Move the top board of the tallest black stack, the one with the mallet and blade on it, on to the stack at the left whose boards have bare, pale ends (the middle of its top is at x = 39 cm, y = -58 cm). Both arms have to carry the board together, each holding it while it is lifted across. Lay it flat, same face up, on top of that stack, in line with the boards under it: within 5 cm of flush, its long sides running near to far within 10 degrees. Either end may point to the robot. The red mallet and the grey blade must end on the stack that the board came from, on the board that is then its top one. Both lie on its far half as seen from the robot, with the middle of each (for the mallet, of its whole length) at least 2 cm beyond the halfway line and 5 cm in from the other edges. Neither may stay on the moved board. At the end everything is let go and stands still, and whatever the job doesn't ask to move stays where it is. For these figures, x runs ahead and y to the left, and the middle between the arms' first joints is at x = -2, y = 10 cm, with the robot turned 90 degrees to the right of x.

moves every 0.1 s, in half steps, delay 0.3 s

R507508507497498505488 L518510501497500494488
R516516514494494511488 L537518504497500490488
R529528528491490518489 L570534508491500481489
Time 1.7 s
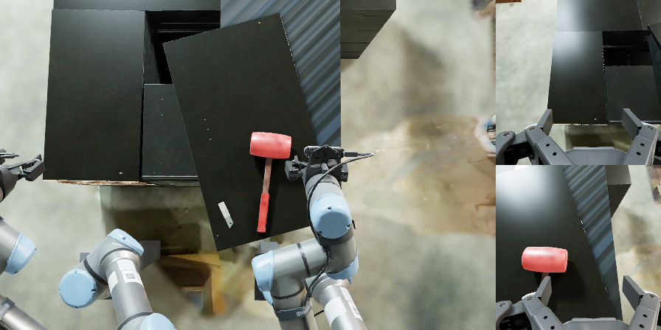C586 R543774275503589546600499497087 L358768276497586551600503501088

R533534533489488522500 L586544509490500477500
R545546544484484529500 L611556511488500472500
R552550549481482533500 L621562514487498468500
R559556554479480538500 L632564516485498466500
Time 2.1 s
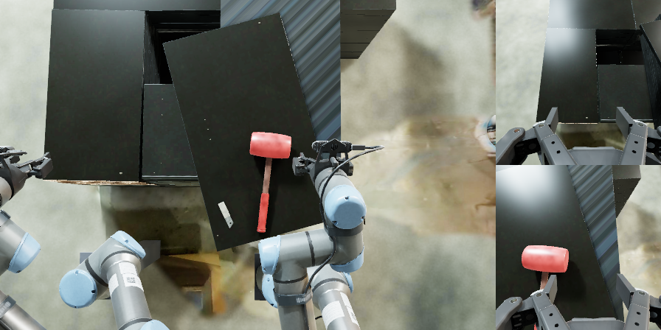C586 R546778278494591542600506501075 L366772277504588548600495501075

R559558554479480538500 L632566516484500464500
R561560555480480539500 L634566514485500466500
R559560556479478538500 L632564514484500464500
R561560555479478538500 L634564514485498466500
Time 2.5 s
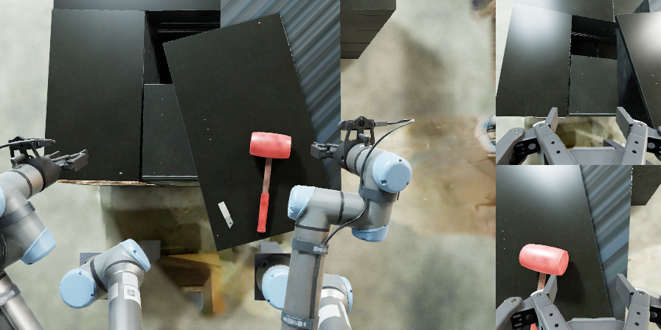C586 R555787286471591529596528510075 L388783279521589541597475503076

R561560555479478538500 L632564514484500464500
R561558555478480540500 L634566514485500466500
R561558555478480540500 L632564514484500464500
R561558555480480539500 L634564514485498466500
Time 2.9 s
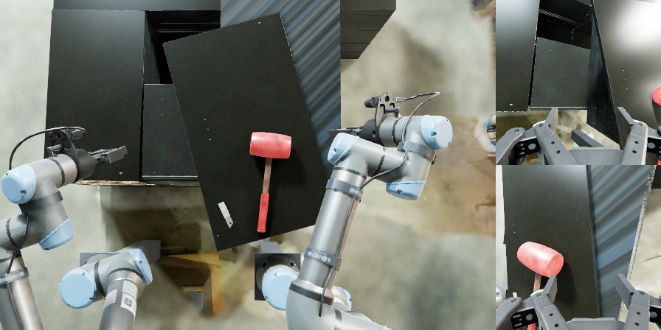C586 R566798296447584512584551517075 L412794282541585532589455506076

R563560555479480538500 L632564514485498466500
R552570549481482533500 L627570513487500468500
R543580542482484529500 L621576514487500468500
R520582523491490520500 L586584509491500479500
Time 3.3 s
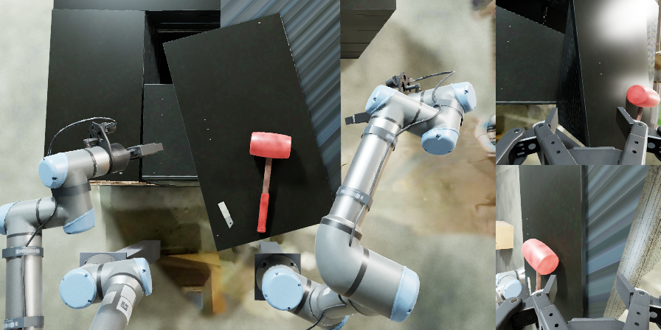C586 R577808306427568493566573518075 L436806285559577525577437512076

R506578511496494511500 L556588508494500489500
R494562499 L523576503
R494550499 L514562502
R494526499 L506530501
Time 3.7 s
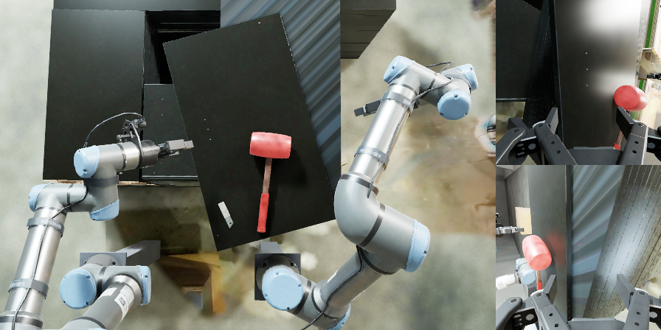C586 R584822313418554480552584516075 L455820287571568520565426517076

R496512501 L504514501
hold
hold
hold
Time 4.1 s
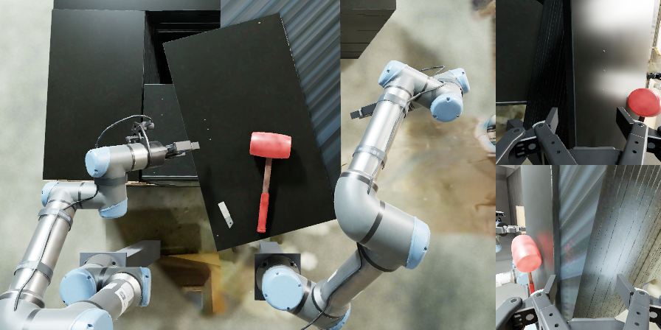C586 R583829312418554479551584516075 L458829287572567520565426517076

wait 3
R486510498 L515512504
R469520495 L529524508
R458522492 L538532510498500498500
R463516494 L534530511
R479508497 L519518507
R492500499 L508506501
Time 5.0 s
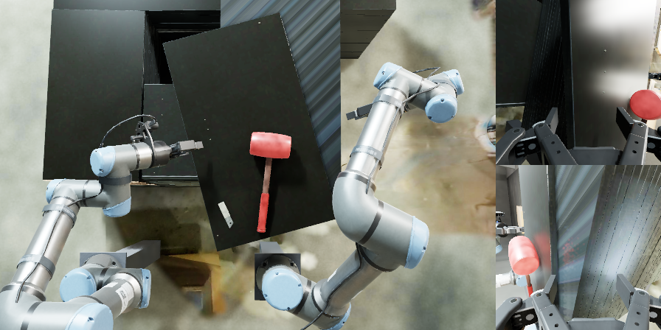C586 R579833312418553479551585516075 L461832288572567520565426517076

R500494500
R500494500
R500496500
hold
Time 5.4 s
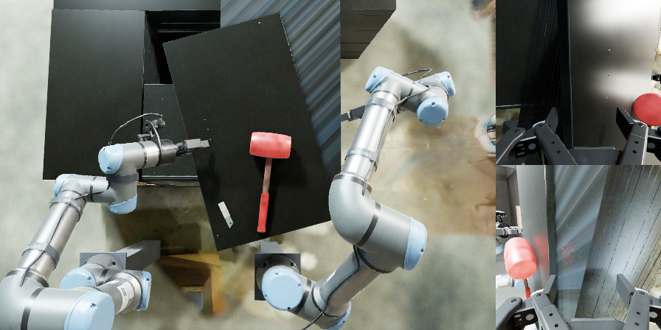C586 R576835311418553479551585516075 L465835289572567519564425518076

hold
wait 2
L500500500500498500460
L500500500500498500460
L500500500500500500460
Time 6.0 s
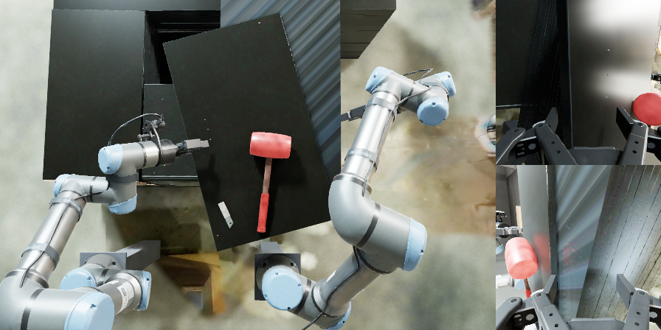C586 R576834311418553479551585516075 L464835289572567519564425518076

L502500500500502500460
L504496501502500500460
L503496504502500500460
L503496504502500500460
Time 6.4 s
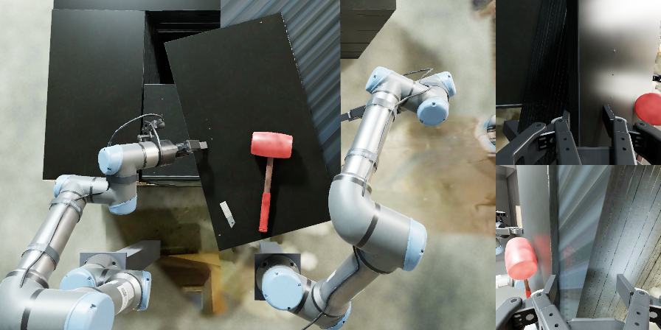C586 R576834311418553479551585516075 L464835289572567519564426519042

L500498502500500500460
hold
hold
L502496502
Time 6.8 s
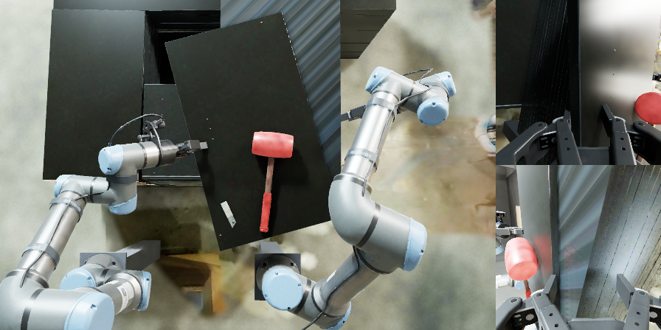C586 R576834311418553479551585516075 L464835289572567519565426518041

L502496502
L503488506500500502490
L503480506501500506490
L505468505500500510490
L504462501498500512490
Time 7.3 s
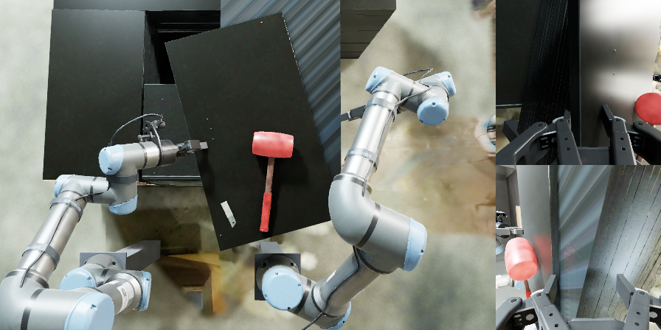C586 R576834311418553479551585516075 L464835289571567519565426519041

L506462501498500512490
L506466501498500510490
L510480502499500506490
L513490506
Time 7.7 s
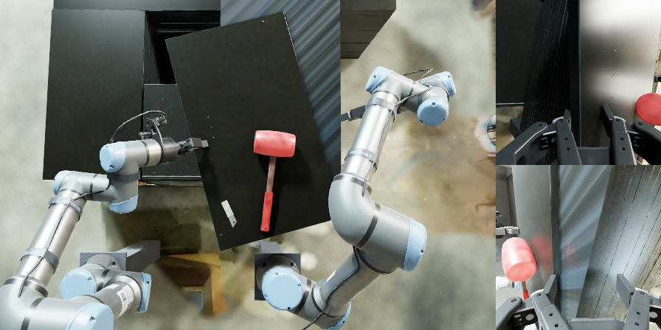C586 R576834311418553479551585516075 L465830290567572518569430519041

L517498506
L521498507
L523498507
L526498508
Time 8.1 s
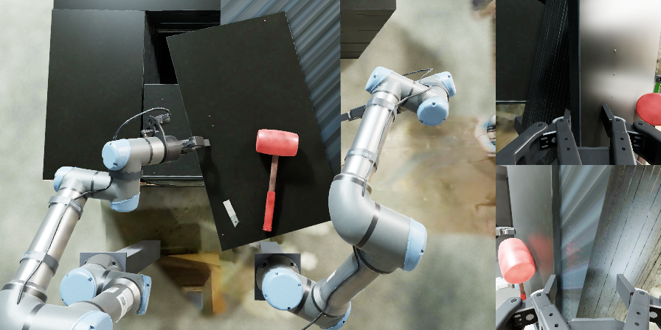C586 R576834311418553479551585516075 L467827290564575518572433520041

L524498511
L524498511502500502490
L524498511
L526498508
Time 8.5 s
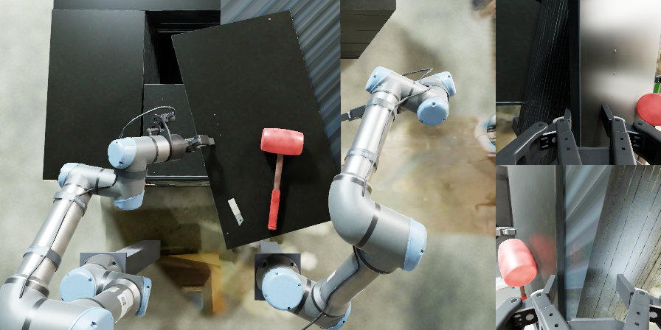C586 R576834311418553479551585516075 L470827291564575518572433520040

L526498508
L526498508
L526498508
L526498508
